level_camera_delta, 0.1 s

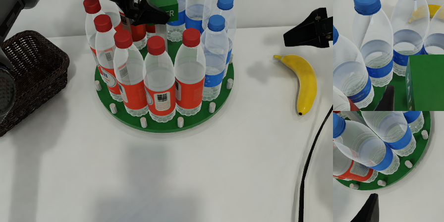R 231 336 359, -53 73 43, 83 34 44, 100. L -33 353 484, 79 59 19, 23 1 -97, 84. Camera 587, -3 84 54, 100 4 0

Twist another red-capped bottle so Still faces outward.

R500500500500500500500 L503493496500502498501
